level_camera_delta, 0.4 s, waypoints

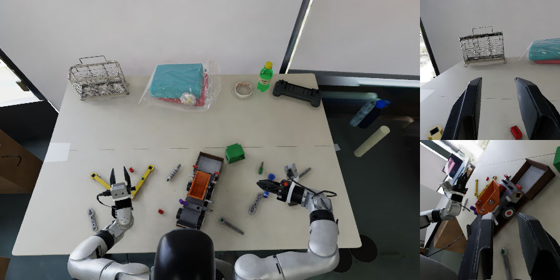R 173 835 295, -88 26 41, 45 74 49, 23. L -314 876 354, -24 -16 96, 96 13 26, 33. Camera 995, 1 88 48, 100 -1 0

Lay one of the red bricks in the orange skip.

R500500500500500500499 L493524509463476464499
